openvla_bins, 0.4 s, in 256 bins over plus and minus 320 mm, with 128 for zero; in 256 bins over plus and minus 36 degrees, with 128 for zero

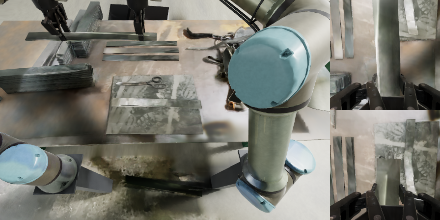R -99 -319 667, -1 50 87, 0 87 -50, 47. L -417 -314 658, -2 50 87, -1 87 -50, 47. Camera 747, 1 -50 -87

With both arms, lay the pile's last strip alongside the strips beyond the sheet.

132 127 136 128 128 128 19 132 128 136 128 128 128 21
